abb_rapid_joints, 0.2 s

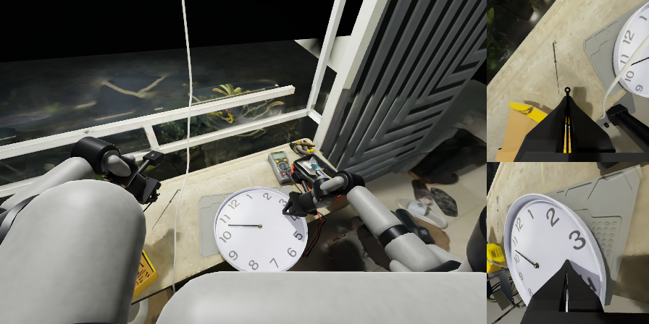R joints -2 26 -15 -96 51 68 -3, 458 -98 32, 15 54 -83, 19 -84 -52, 0. L joints 4 65 1 -124 51 72 -12, 434 312 140, 23 -17 -96, -39 -92 7, 4. Torso joints 489. Base. Camera 66 61 684, 69 -2 -72, 0 -100 2
T_ROB_R: MoveAbsJ [-2.0,25.6,-15.4,-95.6,51.0,67.6,-3.1], vmax, fine, tool0;
T_ROB_R: g_MoveTo 0.0;
T_ROB_L: MoveAbsJ [4.0,65.1,1.0,-124.0,51.1,72.1,-11.8], vmax, fine, tool0;
T_ROB_L: g_MoveTo 3.6;
Set_torso [489.4];
Set_base [0.0,0.0,0.0];

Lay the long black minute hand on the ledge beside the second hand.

T_ROB_R: MoveAbsJ [-1.6,25.4,-15.2,-95.8,50.8,67.5,-1.8], vmax, fine, tool0;
T_ROB_L: MoveAbsJ [-7.1,54.1,-10.2,-108.1,40.7,69.1,-13.8], vmax, fine, tool0;
T_ROB_L: g_MoveTo 0.0;
Set_base [0.0,0.2,0.0];
